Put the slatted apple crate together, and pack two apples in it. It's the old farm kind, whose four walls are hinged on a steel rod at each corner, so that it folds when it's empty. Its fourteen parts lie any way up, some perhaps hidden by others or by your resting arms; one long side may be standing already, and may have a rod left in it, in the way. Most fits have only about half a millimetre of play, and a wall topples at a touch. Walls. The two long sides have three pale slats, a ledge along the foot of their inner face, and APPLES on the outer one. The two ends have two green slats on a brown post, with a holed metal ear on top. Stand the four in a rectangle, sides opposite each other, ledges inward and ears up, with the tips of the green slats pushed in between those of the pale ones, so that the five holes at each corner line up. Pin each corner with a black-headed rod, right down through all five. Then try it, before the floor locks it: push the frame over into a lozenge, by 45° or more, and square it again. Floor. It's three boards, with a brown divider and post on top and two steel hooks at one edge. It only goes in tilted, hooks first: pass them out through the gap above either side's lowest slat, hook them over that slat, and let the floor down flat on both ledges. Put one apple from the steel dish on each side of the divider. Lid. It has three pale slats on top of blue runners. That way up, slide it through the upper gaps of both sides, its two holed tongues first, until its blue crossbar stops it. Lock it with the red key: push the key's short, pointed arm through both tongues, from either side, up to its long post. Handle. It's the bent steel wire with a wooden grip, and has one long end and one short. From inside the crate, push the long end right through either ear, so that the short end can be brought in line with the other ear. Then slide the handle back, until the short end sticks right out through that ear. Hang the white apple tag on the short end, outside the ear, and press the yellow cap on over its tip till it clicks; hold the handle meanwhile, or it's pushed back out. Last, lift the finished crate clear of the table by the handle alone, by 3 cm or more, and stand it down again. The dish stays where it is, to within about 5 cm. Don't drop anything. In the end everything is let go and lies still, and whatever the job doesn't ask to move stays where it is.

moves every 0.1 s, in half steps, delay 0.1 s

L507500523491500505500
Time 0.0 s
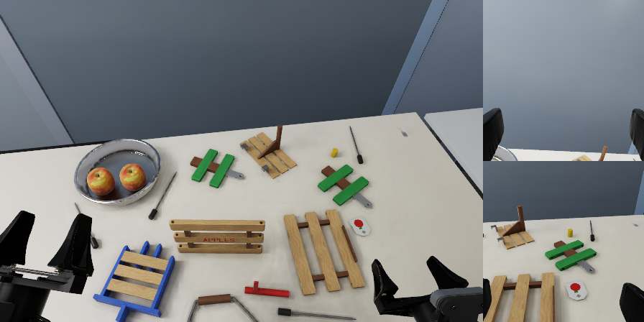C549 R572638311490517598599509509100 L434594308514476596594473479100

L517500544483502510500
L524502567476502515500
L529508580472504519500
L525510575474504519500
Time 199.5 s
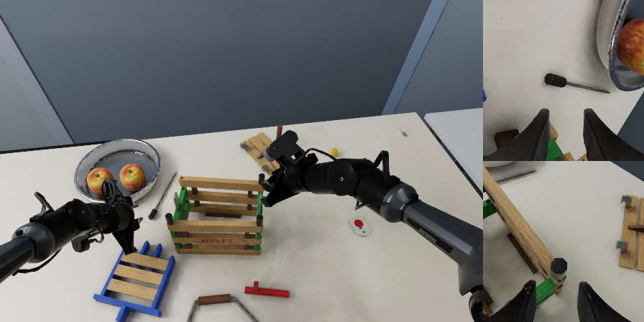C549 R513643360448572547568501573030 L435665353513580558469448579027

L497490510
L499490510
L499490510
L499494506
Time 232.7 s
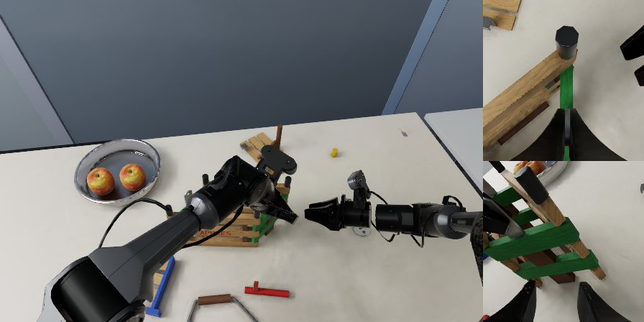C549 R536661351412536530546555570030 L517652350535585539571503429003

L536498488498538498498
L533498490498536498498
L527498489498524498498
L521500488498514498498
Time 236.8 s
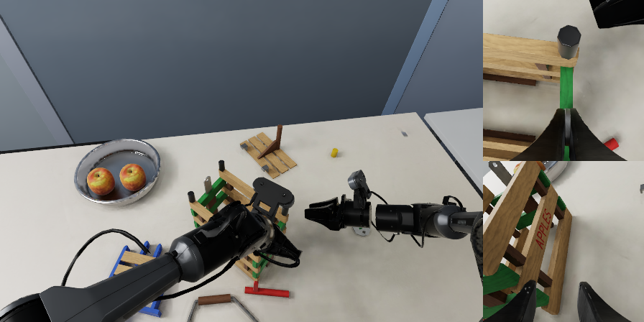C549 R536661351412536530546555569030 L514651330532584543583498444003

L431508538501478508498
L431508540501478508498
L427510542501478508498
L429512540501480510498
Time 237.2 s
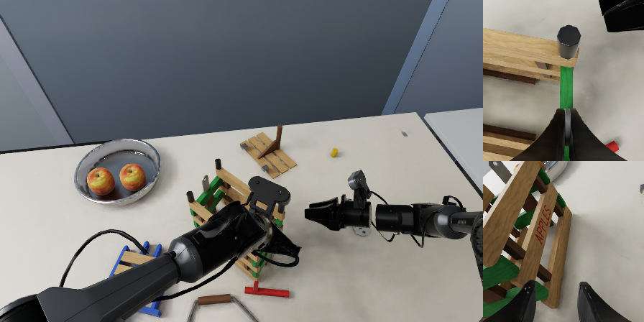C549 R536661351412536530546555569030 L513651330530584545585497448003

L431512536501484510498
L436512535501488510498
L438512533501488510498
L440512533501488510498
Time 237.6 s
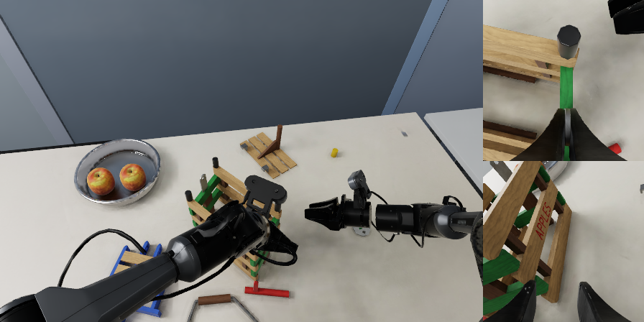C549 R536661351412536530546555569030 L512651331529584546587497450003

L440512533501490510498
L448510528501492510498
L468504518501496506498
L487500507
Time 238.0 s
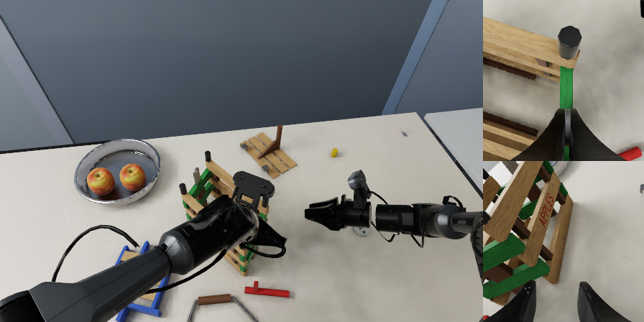C549 R536661351412536530546555569030 L504652335524585547589499455003

hold
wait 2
L505500509
L514498518500504500498
L521498527500506500498
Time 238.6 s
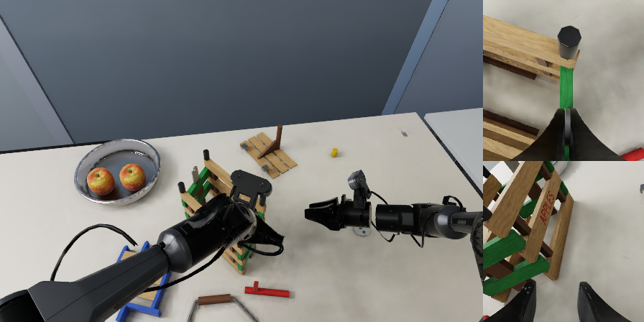C549 R536661351412536530546555569030 L504652336524585547589500455003

L527498531502508500498
L531498532502510498498
L531498526502510498498
L532498520500508498498
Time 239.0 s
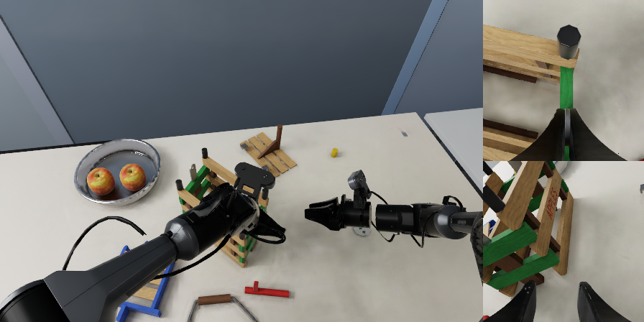C549 R536661351412536530546555569030 L506652341524585546588501452003

L529498511500506498498
L529498509500506498498
L529498509502508498498
L531498512502510498498
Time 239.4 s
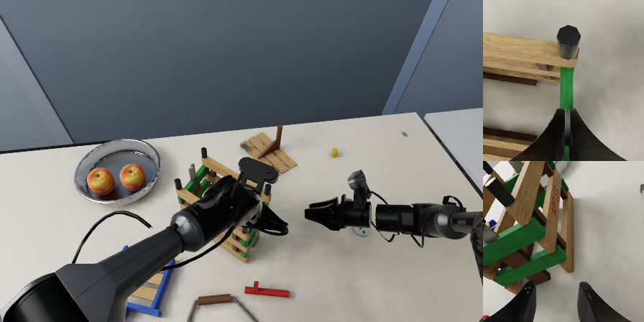C549 R536661351412536530546555569030 L507652343524586546588501452003

L533498512502510498498
L531498508502508496498
L528498501500508496498
L526500499500506496498
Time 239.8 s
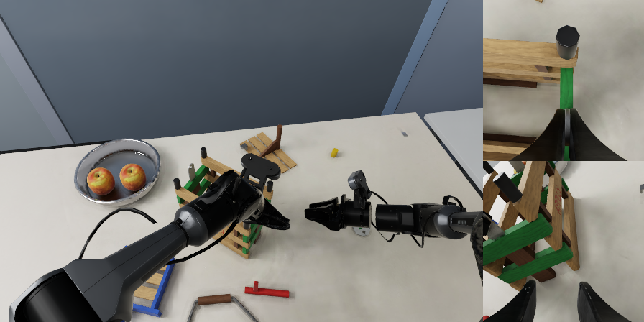C549 R536661351412536530546555569030 L508652345525586546587502450003

L525498497502506496498
L525498497502506496498
L525500497500506496498
L523498497502506498498
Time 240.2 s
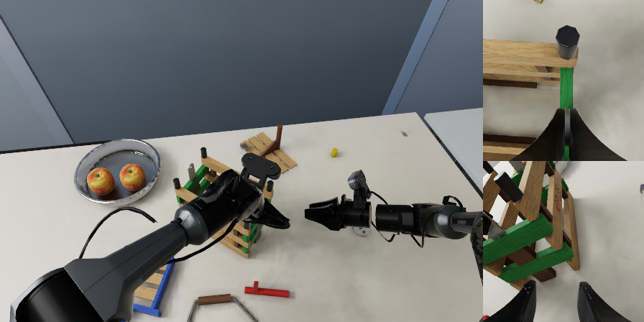C549 R536661351412536530546555569030 L508652346525586545586502450003

L521498496
L519498494
L515498496
L513498495
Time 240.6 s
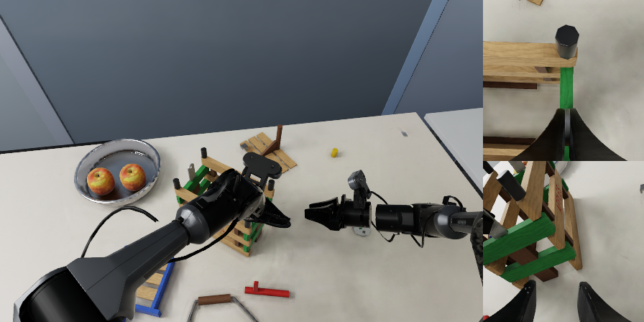C549 R536661351412536530546555569030 L509652346525585546586502449003

L513498495
L511498495
L508498497
L508498497
L506498497
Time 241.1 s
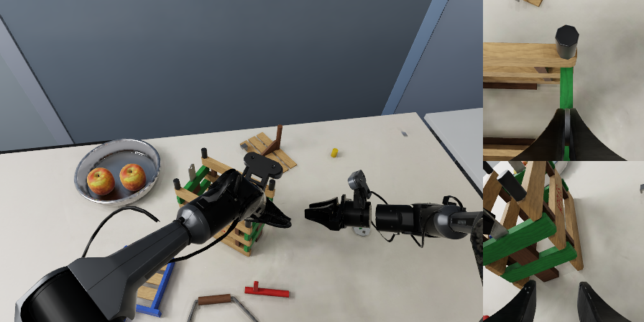C549 R536661351412536530546555569030 L509652346525585546586502449003

L506500497
L504500496
hold
hold
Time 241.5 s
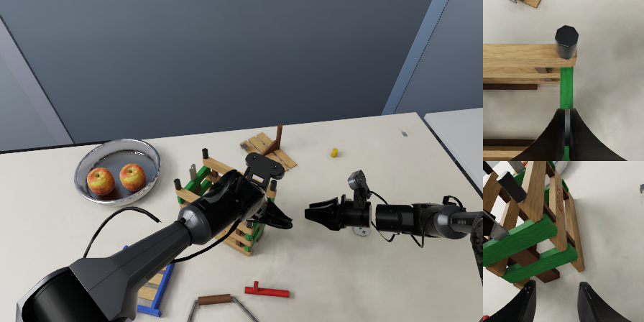C549 R536661351412536530546555569030 L510652346526585546585502448003

hold
hold
R496498514499496490500 L500500500498498498525
R495496526498494482500 L500500500498498498525
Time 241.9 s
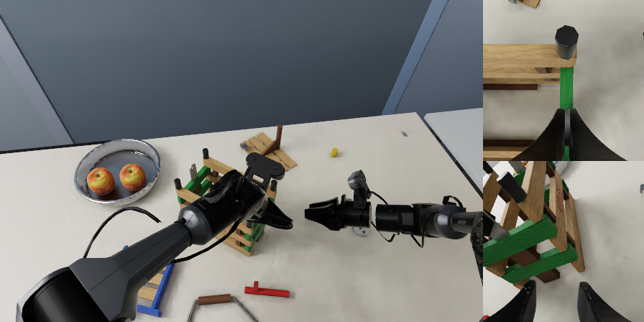C549 R536661351412537530546555570030 L510652346526585546585502448006

R492494549496496469500 L498500500498498500517
R489494561492498461500 L487496507
R489492575491506459500 L485496506
R491492581490514461500 L487498507
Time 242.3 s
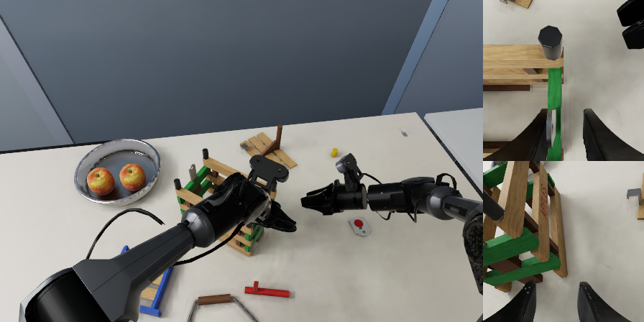C549 R535659361420554526554546570030 L512653345527585545585501447027

R495496562493514471500 L489498505
R497500564495518475500 L486484496
R496502570497520477500 L483472490502500502500
R494500570498522480500 L483466488
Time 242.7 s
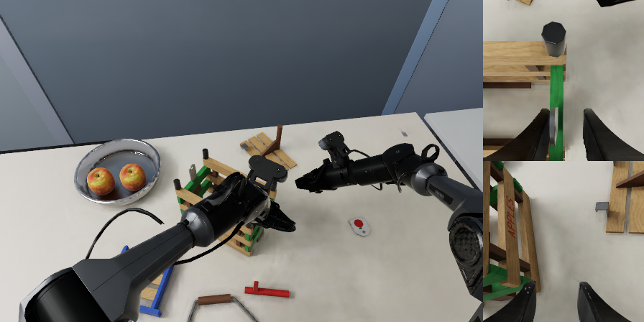C549 R534657371430565530565539565030 L511653344526586545585501447027

R493496576500524480500 L484458484
R493492582504526480500 L484454480
R493492582506526483500 L486456480
R490490585508528485500 L490468485
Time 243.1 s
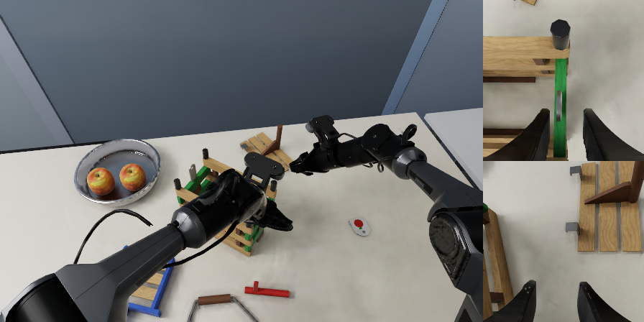C549 R533655383442572538576531557030 L509647342526585545585501448027

R490490587512528485500 L493480491
R490490587514528487500 L496488496
R490494589516528488500 L498492496
R492498590518524488500 L498490496
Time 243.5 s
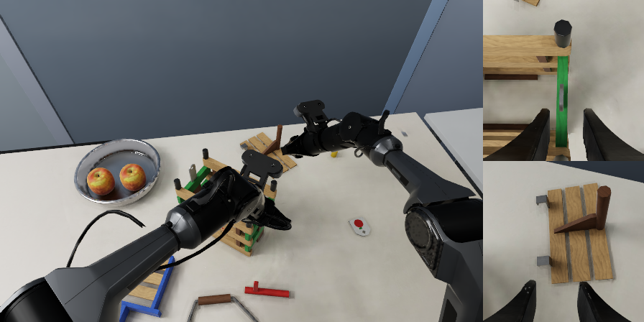C549 R531654396455574549586521547030 L508645341526585545585501448027

R493500582518522488500 L498492498
R495500562515516490500 L498494500
R498502552513512491500
R499504546513508491500
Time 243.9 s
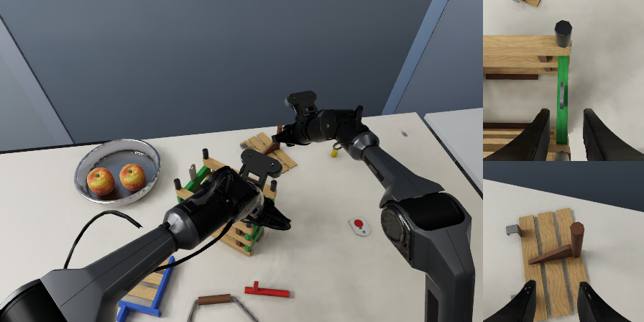C549 R530654408466573559592512538030 L508644341526585545585501448027

R499506542511506491500
R498506536511506493500
R497504530509504495500
R497502526509504495500
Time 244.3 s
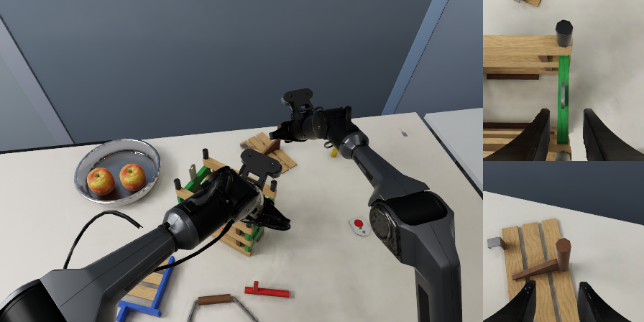C549 R531656413472573562593506535030 L508644341526585545585502448027

R497500524509502495500
R495500524509502495500
R495500524509502495500
R494500517506502497500
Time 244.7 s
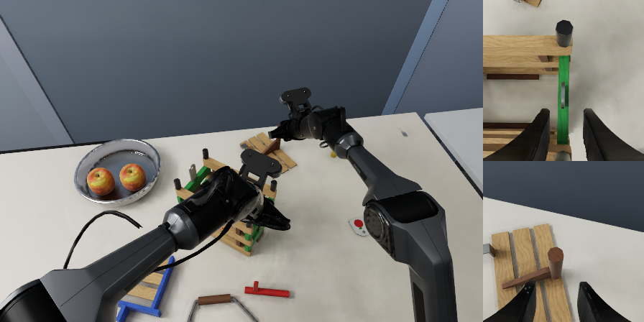C549 R531657416475572565594502534030 L508644341526585545585502448027

R495500511
R493498507
R493496505
R493498505
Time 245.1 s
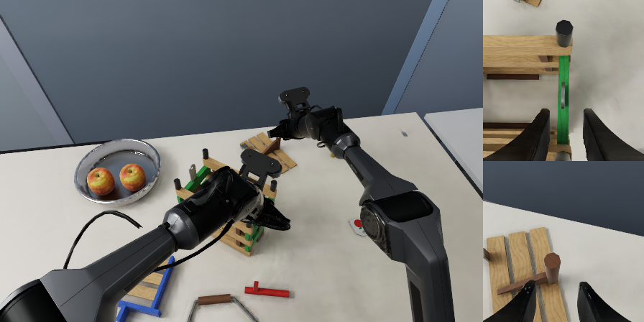C549 R531657418476571566594501533030 L508644341526585545585502448027

R494498503
R496498504
R498498504
R498498504
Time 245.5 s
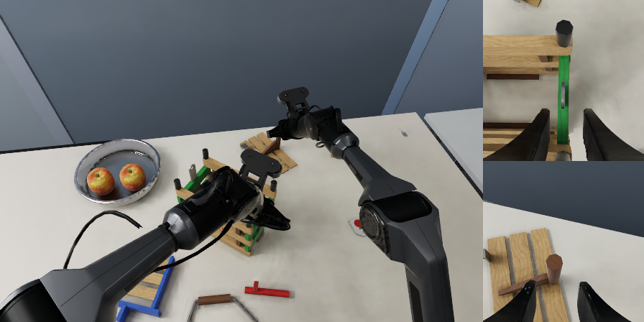C549 R531657418476571566594500533030 L508644341526585545585502448027

hold
hold
hold
hold
hold
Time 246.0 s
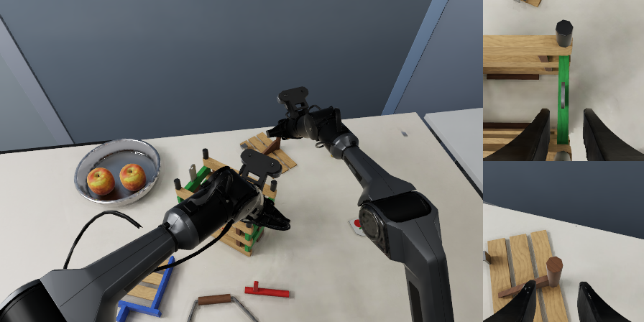C549 R530657418476571567594500533030 L508644341526585545585502448027

R495510509
R492520517
R492526517
R492528513
R495524511
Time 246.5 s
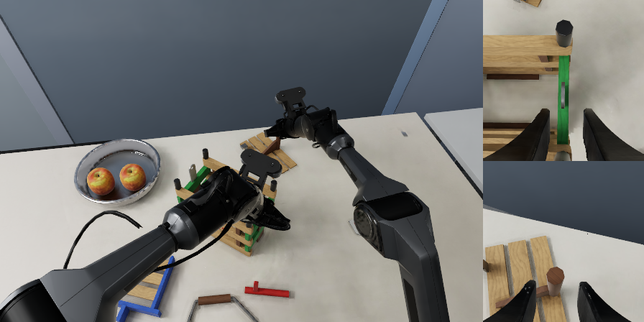C549 R529659421476570568594500533030 L508644341526585545585502448027

R495520509
R498516504
R500516502
R500516504
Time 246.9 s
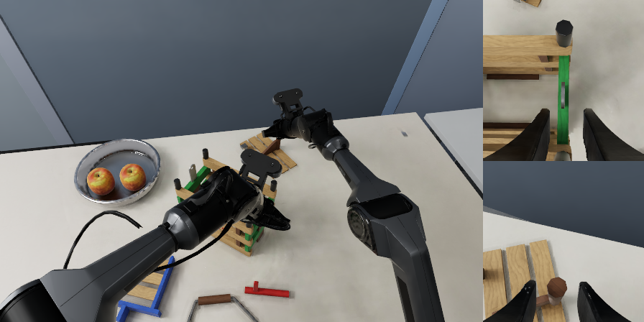C549 R528662424476569568594500533030 L508644341526585545585502448027

R499518506
R500518504
R500514498
R501510494
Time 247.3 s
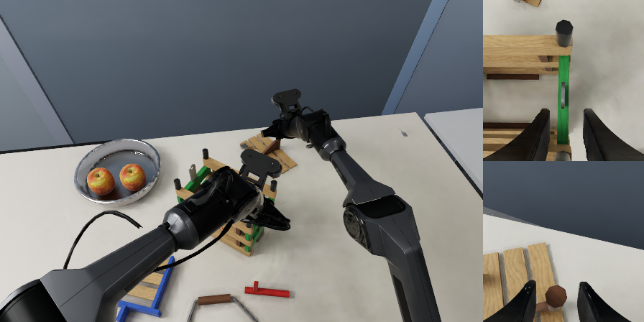C549 R528664425476569568594500533030 L508644341526585545585502448027

R501506494
R501506494
R501506494
R502506496
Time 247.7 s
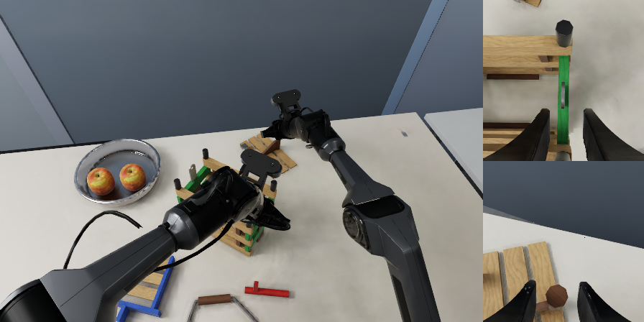C549 R527664425476570567594500533030 L508644341526585545585502448027

R502504496
hold
hold
hold
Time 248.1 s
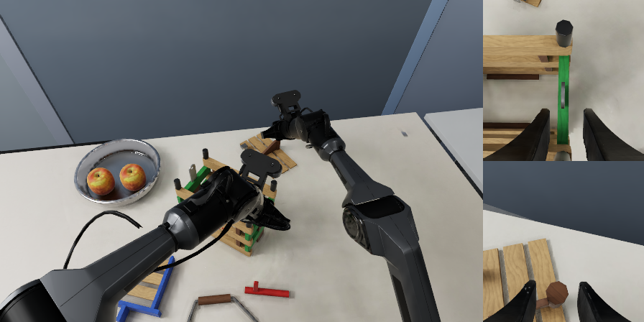C549 R528664425476570567594500533030 L508644341526585545585502448027

R500500500498500502476
R500500500498500502476
R500500500500500502489
R500500500500500502491
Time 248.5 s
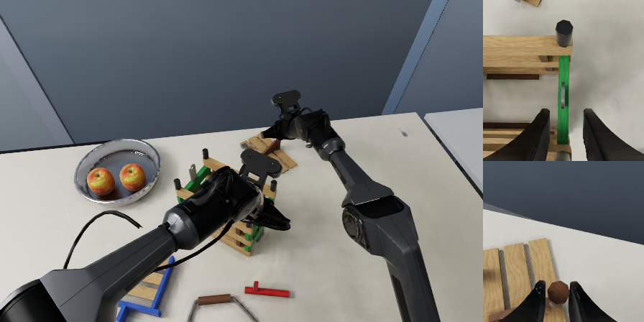C549 R528664424476571566594500533016 L508644341526585545585502448027

R500500500500500502491
R500500500500500500491
R500478500
R500454500
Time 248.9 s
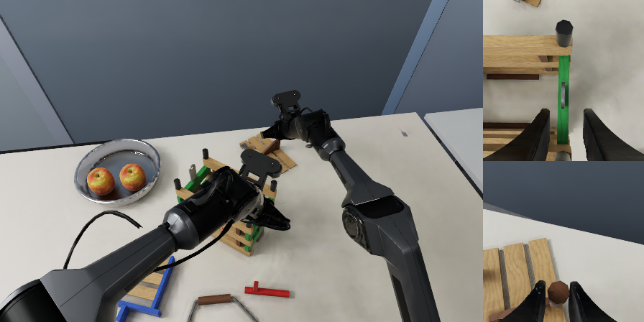C549 R527664424476571566594501533016 L508644341526585545585502448027

R523434478498508500490
R541416460498518502490
R548416447498522502490
R553420446500524500490
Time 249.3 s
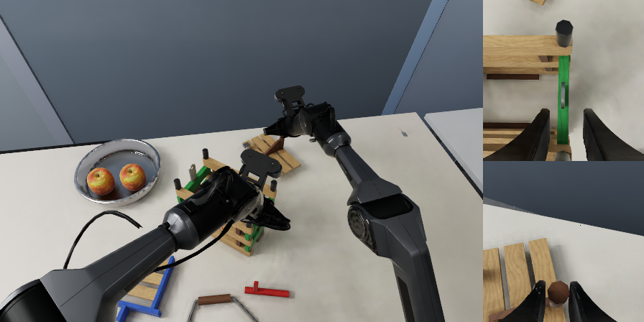C549 R530658419479574564596502529016 L508644341526585545585502448027

R551430443502522500490
R539448458502516498490
R535454456504516498490
R536454448504516498490
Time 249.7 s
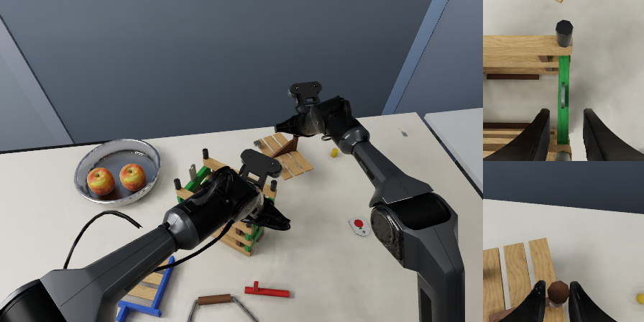C549 R538649410486576564598502519016 L508644341526585545585502448027

R537452438502518500490
R525454455506512501490
R522458450506512499490
R523464440504512498490
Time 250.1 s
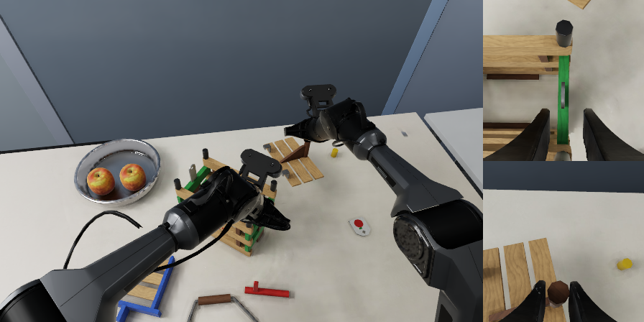C549 R544645400492577563599502510016 L508644341526585545585502448027

R526466431504514498490
R520468448506510499490
R520472446506510499490
R521476440506508499490
